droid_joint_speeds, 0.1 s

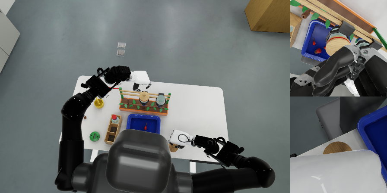R joints 55 -73 -7 112 -124 -12 20, 214 -207 94, -38 18 -91, 45 89 -1, 15, tips -36 136 188, -37 174 197, -41 131 146, -61 134 136, -82 139 129. L joints -99 12 3 -44 95 -24 -35, 488 2 273, -36 -20 -91, 48 -88 0, 35, tips 52 109 186, 56 179 197, 56 125 144, 76 130 135, 97 134 126. Camera -5 -34 1180, 44 2 -90, 8 -100 2

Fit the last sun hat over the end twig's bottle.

[0.54, 0.03, 0.35, 0.03, 0.61, 0.67, 0.12, 1.00, 0.000, 0.000, 0.000, 0.000, 0.000, 0.000, 0.000, 0.000, 0.000, 0.000, 0.000, 0.000, 0.000, 0.000, 0.000, 0.00, 0.00, 0.00, 0.00, 0.00, 0.00, 0.00, 0.58, 0.000, 0.000, 0.000, 0.000, 0.000, 0.000, 0.000, 0.000, 0.000, 0.000, 0.000, 0.000, 0.000, 0.000, 0.000]
